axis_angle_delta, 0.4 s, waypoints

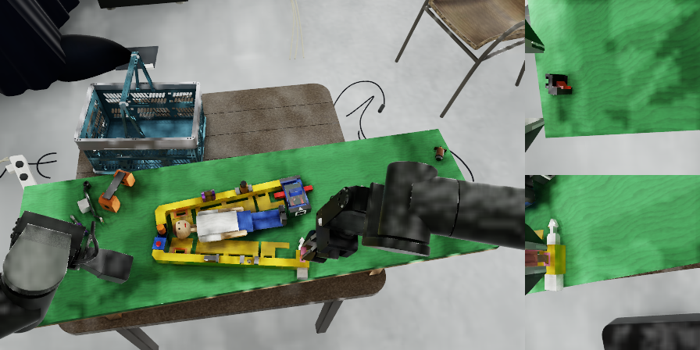R 433 -107 200, 7 34 -94, -98 21 0, 16. L 460 395 214, 11 49 -87, -98 22 0, 61. Camera 143 37 937, 54 -9 -84, -17 -99 0

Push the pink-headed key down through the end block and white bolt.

right position: -0.3 0.0 0.2; gripper: 0.0
left position: 0.0 0.0 0.0; rotation: 0.06 -0.97 -0.24 0.1; gripper: 6.2
